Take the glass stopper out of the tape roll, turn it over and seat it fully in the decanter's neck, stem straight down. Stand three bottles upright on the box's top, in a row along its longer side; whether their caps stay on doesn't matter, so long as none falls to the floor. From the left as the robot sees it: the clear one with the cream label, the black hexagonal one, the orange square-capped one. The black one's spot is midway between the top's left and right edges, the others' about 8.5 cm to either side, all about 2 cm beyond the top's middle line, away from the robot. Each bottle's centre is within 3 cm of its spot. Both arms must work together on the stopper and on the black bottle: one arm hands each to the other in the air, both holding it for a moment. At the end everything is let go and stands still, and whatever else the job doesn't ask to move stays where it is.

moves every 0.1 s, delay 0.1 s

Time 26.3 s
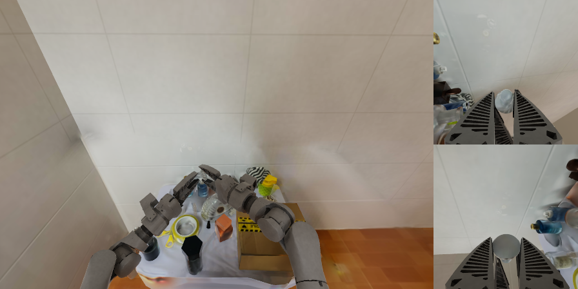C533 R485620384435518574515598490057e538603241 L480621381559477578493403477039e431605240 E500533

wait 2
L497500495
L493502491
L491503488
L491503489
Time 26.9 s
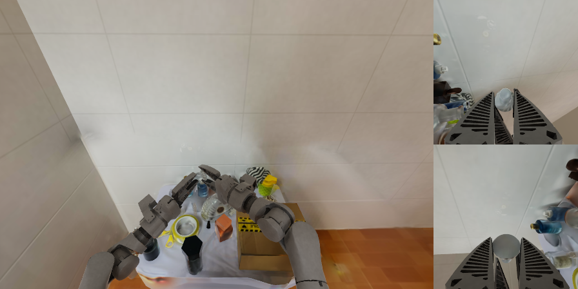C533 R485620384435518574516598490057e538603241 L478622379559477578494403476039e430605238 E500533

L492503489
L493503490
L494502491
L495501493
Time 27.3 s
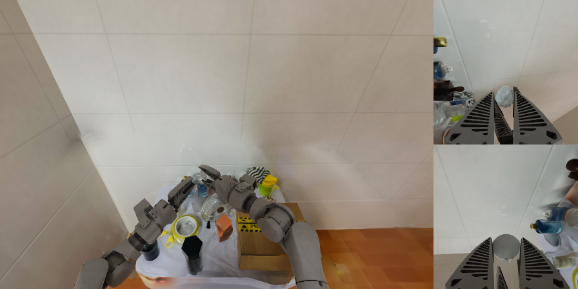C533 R485620384435518574516598490057e538603241 L476623376559477578494403477039e429604236 E500533

L494497492500500500540
L493492490500500500540
L493492489500500500529
L493492489500500500512
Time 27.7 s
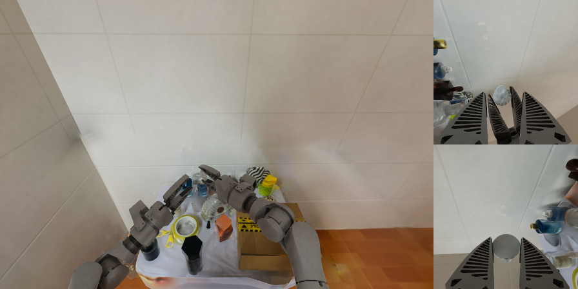C533 R485620384435518574516598490057e538603241 L473621372558477578494403476080e428604232 E500533

L493493489499500500506
L497496493
L500500496
hold
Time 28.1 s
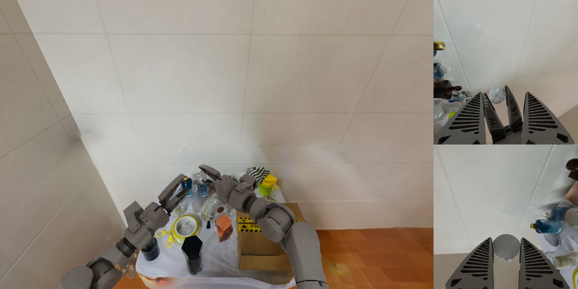C533 R485620384435518574516598490057e539603241 L471619370558477578494403477084e428603229 E500533

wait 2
R498501499501499497500e502501500
R494502499505496489500e511504504
R489504498510491477500e523507509
R493505501516488467500e536509516
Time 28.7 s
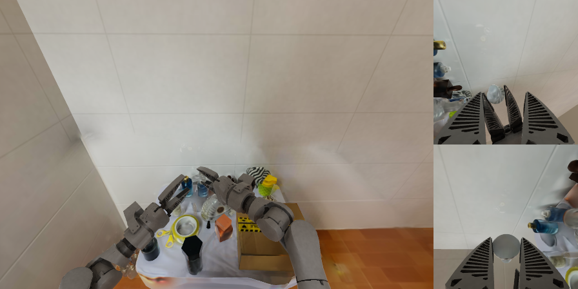C533 R482622383434524571531595497057e544604242 L471619370558477578494403477084e428603229 E500533

R500510503520487461500e546509520
R511514506522487457500e553506523
R524514510523487455500e557501526
R536511514523489456500e557496526
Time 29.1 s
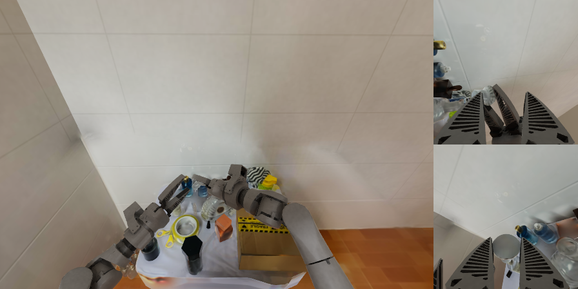C533 R484630383441543568576557530057e562606249 L471619370558477578494403477084e428603229 E500533

R541508516522491460500e554492522
R541504516519492466500e547489519
R535499514515494474500e537489515
R522497510509497484500e523492509
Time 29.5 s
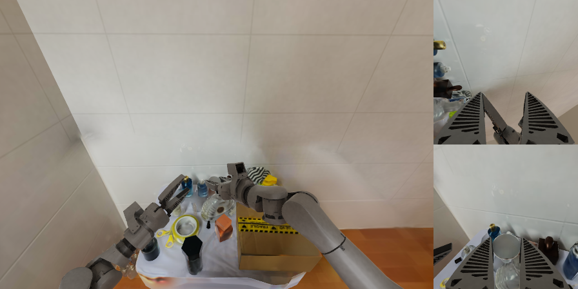C533 R499634388455550574587506548057e579604256 L471619370558477578494403477084e428603229 E500533

R509496506504499494500e509496505
R502496504
R500497502
R499497502
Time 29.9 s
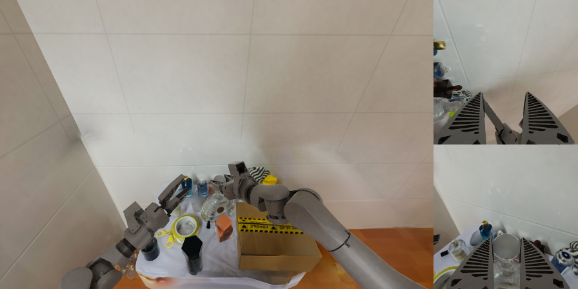C533 R502634388458550575587500549057e583602257 L471619370558477578494403477084e428603229 E500533

R499496502
R499496502
R499497501
R499498501
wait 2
